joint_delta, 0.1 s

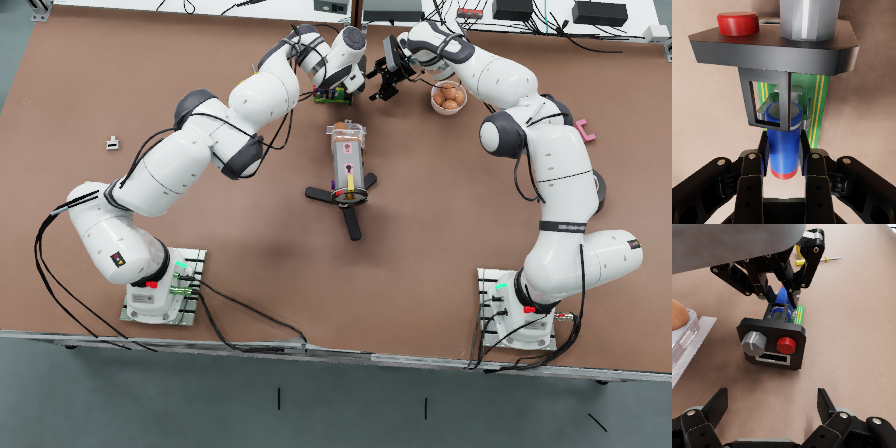R joints 19 66 8 -59 50 125 -107, 679 -55 41, -12 74 -67, 99 16 0, 88. L joints -50 64 21 -59 2 122 45, 664 92 45, 25 25 -94, -97 1 -26, 30. Camera -302 10 1276, 36 1 -93, 6 -100 1

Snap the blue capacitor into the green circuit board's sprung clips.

R500500500500500500500501 L503523497517499513496471
